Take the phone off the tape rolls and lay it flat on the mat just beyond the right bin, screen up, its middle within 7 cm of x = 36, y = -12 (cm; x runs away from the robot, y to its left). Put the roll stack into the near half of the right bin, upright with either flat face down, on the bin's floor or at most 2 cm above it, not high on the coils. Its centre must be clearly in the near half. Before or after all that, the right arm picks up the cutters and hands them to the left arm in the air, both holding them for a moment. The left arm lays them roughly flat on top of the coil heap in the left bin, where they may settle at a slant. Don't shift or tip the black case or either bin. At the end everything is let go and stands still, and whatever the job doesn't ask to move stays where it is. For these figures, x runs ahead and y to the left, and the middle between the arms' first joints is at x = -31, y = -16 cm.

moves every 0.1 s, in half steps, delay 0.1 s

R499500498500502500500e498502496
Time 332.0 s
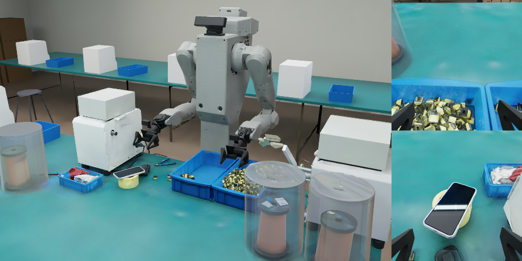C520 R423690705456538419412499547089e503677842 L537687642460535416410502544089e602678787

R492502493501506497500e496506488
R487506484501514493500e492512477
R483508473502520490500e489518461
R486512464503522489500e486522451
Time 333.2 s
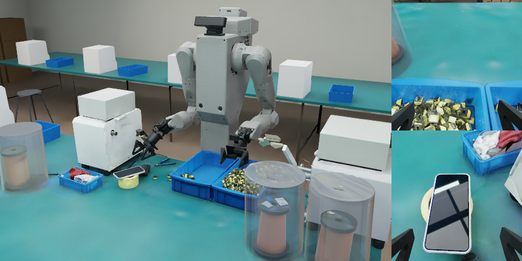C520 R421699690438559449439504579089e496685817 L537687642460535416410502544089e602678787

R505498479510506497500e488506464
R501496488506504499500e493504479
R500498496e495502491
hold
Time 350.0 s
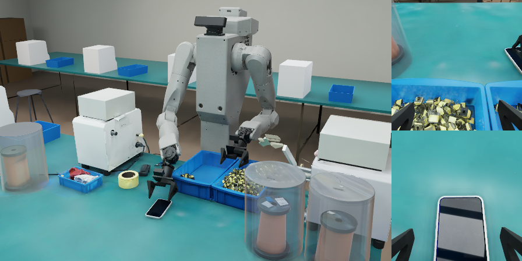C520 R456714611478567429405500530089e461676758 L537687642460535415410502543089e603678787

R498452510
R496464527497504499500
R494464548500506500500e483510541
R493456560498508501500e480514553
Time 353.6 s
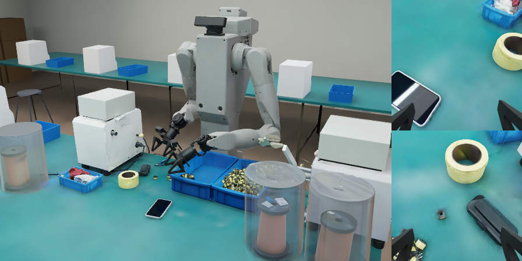C520 R446700706447564444428500569089e499678841 L462695646417553481478501598089e592683722

R517522554505504493500 L452504507500510496500
R515522551506502495500 L453502509500508496500
R513522556506502495500e536468542 L445514520501512493500
R517524568506502495500e540460551 L438520519500514491500
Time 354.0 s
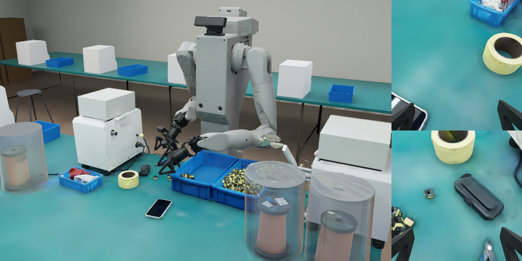C520 R448703717448568447429501571089e506672850 L452698650418556488486501599089e586682716

R518526556506504495500 L451504514501510497500
R520526548505502493500 L452502511499508498500
R521528550505500493500 L445514520499510494500
R524530560507500492500 L435520522500512491500
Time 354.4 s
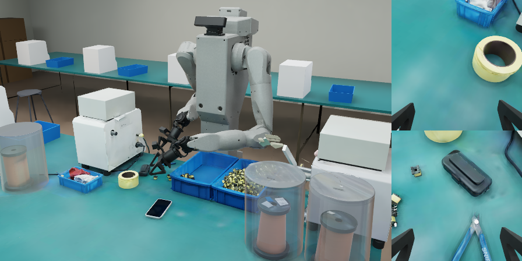C520 R452708728450571451430501572089e511666858 L441701654420560495494501600089e578680712

R517524545506500495500 L455504517500508496500
R511518535505500497500 L454500515500508496500
R510514528503500496500 L453508518500508496500
R511514530503500496500 L455514512499508494500
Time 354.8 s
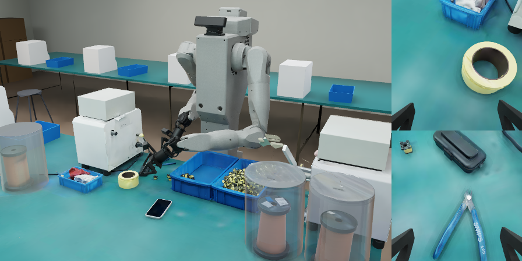C520 R455713736453575454430501572089e513660864 L431703659422563501501500600089e569679709

R511516530505500497500 L464508512500508496500
R507510517 L475502508
R501504506 L478500505
L480504506499504498500
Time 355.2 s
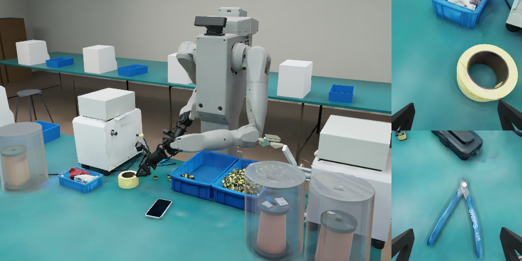C520 R457715740454577455430500572089e514658867 L426706661424565504505500600089e564677707

L482506505
L480500506499504498500
L482500505
L484502504499504498500
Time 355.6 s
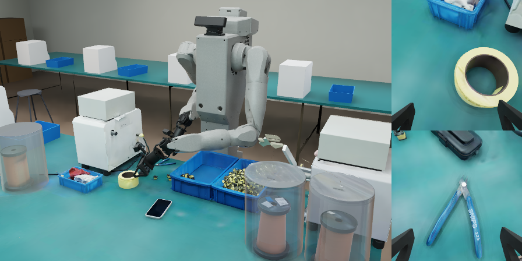C520 R457715740454577456430500572089e513658867 L422707662425566505507499600089e561676706

L485504506
L488502504
Re490500503 L494498501
Re490500503
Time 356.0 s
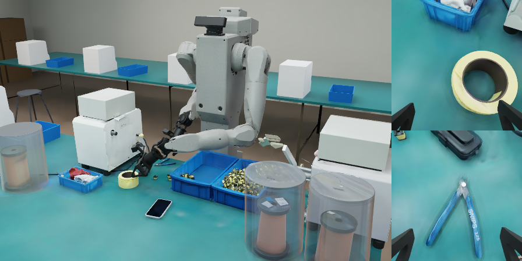C520 R457715740454577455430500572089e513658867 L420708664426567507508499600089e559675706

hold
hold
hold
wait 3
L473516505500500496460
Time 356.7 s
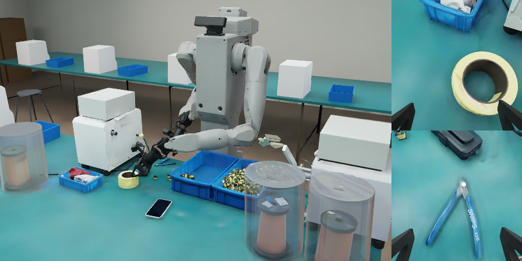C520 R457715741454577455430500572089e512658868 L420708663426567507508499600089e558675706

L453530509499500494460
L456520511498502496474
L462514513500502500494
L468518503
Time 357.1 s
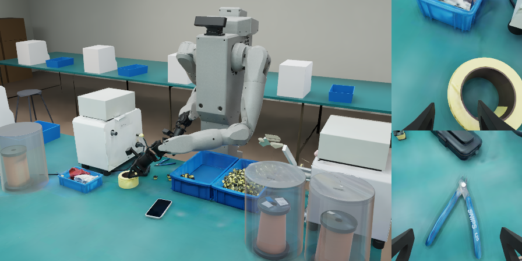C520 R457715741454577455430500572089e512658868 L412712666428569507509500600046e551673707

L473528500501498497500
L480524501
L485512501
L488510499e492492488
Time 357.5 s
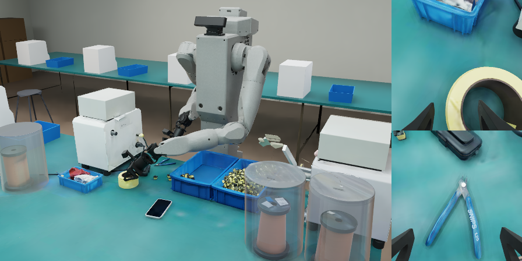C520 R456715741454577455430500572089e512658868 L409717665428569507509499600047e546672707

L489508501e494492488
L493510499
L496514497
L496516497
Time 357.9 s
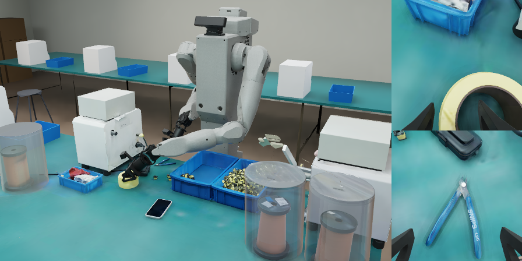C520 R457715741454577455430500572089e512658868 L406720667429570507510500600047e544671706

L493514499
L494508501
L498504501e498496492
Le502496490
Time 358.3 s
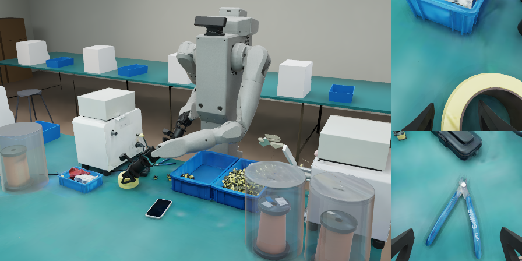C520 R457715741454577455430500572089e512658868 L405721666428569506509500600047e543670706

hold
L501498497
L501500497
hold
L504500495
L508500489
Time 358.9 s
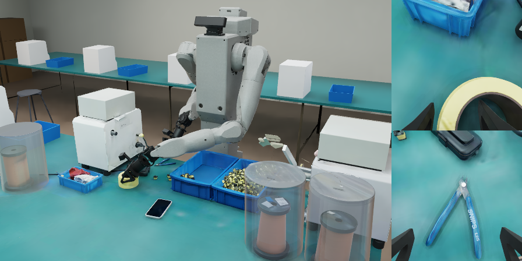C520 R457715741454577455430500572089e512658868 L404721667428569507509500600047e543670706

L511502486499500498500
L511502486
L504498491
L503500496
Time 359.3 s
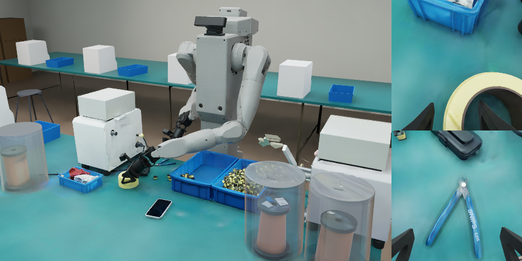C520 R457715741454577455430500572089e512658868 L406721666428569507510500600047e544670705

hold
L504502498
L503502496
L503502496
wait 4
L500500500500500500460
L500500500500500500460
L501502497499500498468
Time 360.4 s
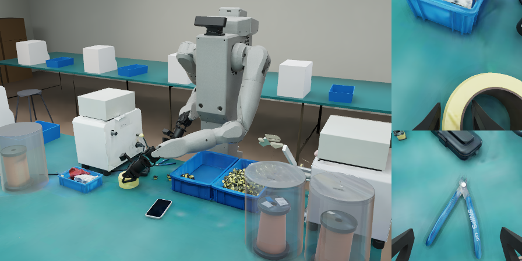C520 R457715741454577455430500572089e512658868 L406721666428569508510499599031e544670705

L501500497500500500473
L501500497500500500473
L501500497500500500473
L504466498
L509430500
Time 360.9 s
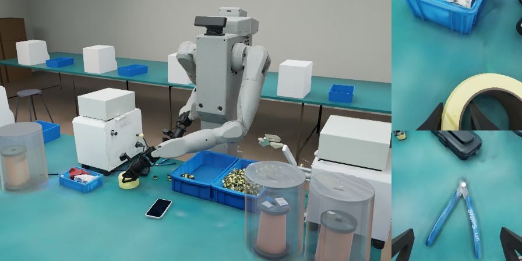C520 R457715741454577455430500572089e512658868 L406721666429570508510499599028e545670704

L535404507500500504490
L549388520501502511490
L570398536504504512490
L586416539505504509490
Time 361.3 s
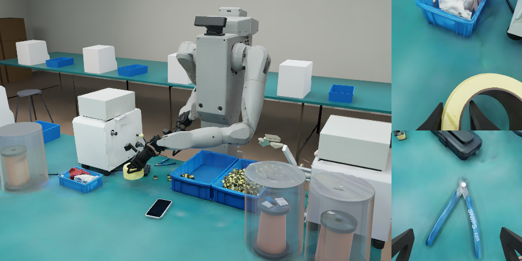C520 R457715741454577455430500572089e512658868 L415705665429570505508501600028e555672702

L582440536505504509490
L570454531504504507490
L563458526504502507490
L534460527502504508490
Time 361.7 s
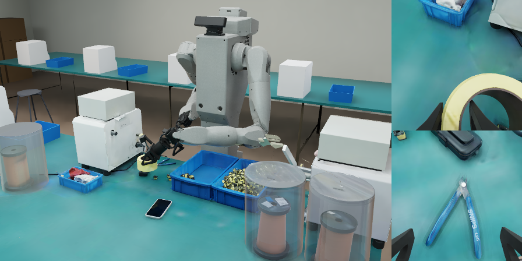C520 R457715741454577455430500572089e512658868 L432697668428569505507501600028e572676703

L537468533502504508490
L551476532504504507490
L566474536505504509490
L550486526505504504490
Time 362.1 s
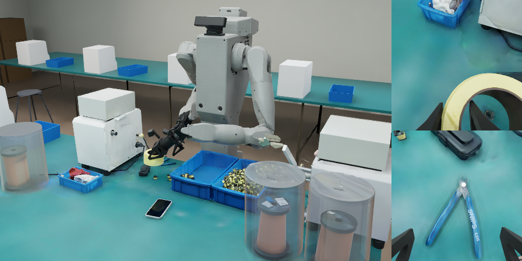C520 R457715741454577455430500572089e512658868 L441691672425566506508501600028e582677705

L550492523
L556486525503502505490
L561474536503504510490
L545488531503504505490e556494507
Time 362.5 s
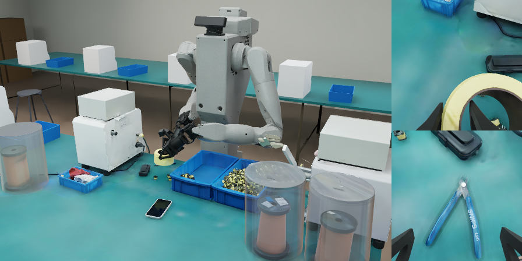C520 R457715741454577455430500572089e512658868 L453691674424565505508501600028e594678708

L545494531504504503490e557492506
L558486524
L568480528501504506490
L545486531503504505490
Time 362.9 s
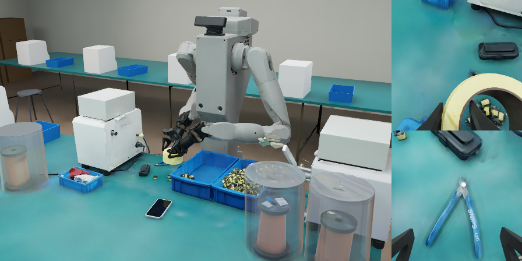C520 R457715741454577455430500572089e512658868 L465691677424565505508501600028e606676710

L547492530504504503490
L558490529
L565480534503504505490
L547488530505504504490
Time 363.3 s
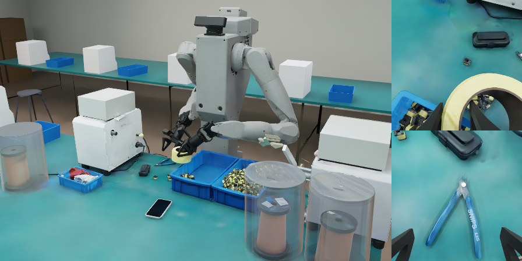C520 R457715741454577455430500572089e512658868 L476691680424565506508501600028e618674714

L548494527
L556488530e567468508
L564480537502504504490e580460510
L550490531
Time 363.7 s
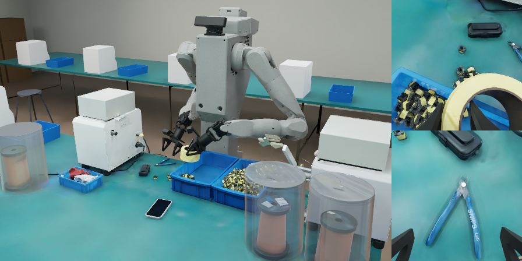C520 R457715741454577455430500572089e512658868 L487690683424564506508500600028e630670717

L550498522
L553496529
L565492538504504503490
L550502535504504500490
